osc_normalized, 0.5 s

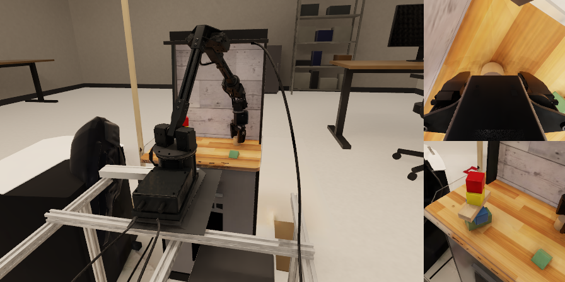R 351 -120 31, -1 0 -100, -88 -47 1, 51. Camera -522 -177 341, 92 16 -35, 17 -99 -1

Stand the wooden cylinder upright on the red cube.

[0.015, 0.026, -0.022, -0.025, -0.012, 0.011, 0.34]
